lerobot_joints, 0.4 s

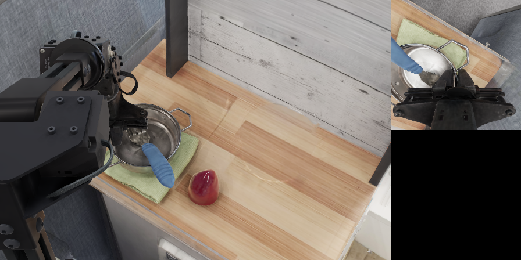R joints 34 10 27 3 48 3, 239 178 41, 1 2 -100, -49 87 1, 6. Camera -18 -132 612, 47 32 -82, 56 -83 0
{"j1.pos": 34.1, "j2.pos": 9.5, "j3.pos": 27.0, "j4.pos": 2.8, "j5.pos": 48.4, "j6.pos": 2.9, "grip.pos": 11}

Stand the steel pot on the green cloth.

{"j1.pos": 34.4, "j2.pos": 11.1, "j3.pos": 28.3, "j4.pos": 2.4, "j5.pos": 46.2, "j6.pos": 3.2, "grip.pos": 0}
